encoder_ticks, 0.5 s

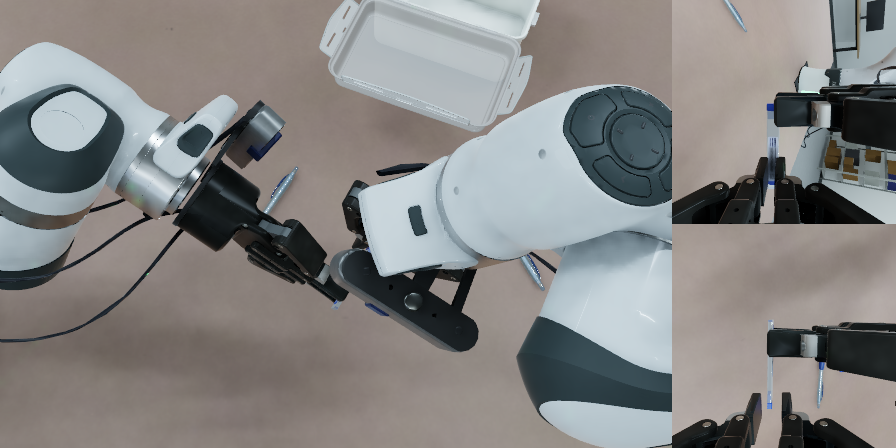R joints 63 -2 -2 -146 -3 168 -89, 274 -48 176, 23 34 -91, 40 82 40, 20. L joints 26 59 -78 -139 -38 167 33, 233 -9 163, -43 -80 -41, -24 -33 91, 10. Camera 0 -3 799, 43 -1 -90, 0 -100 1
2761,2026,2028,387,2009,3959,1030,20,2344,2722,1162,471,1614,3945,2421,10

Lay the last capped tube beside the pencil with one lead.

2756,2027,2024,385,2009,3959,1024,20,2344,2722,1162,471,1614,3945,2421,9
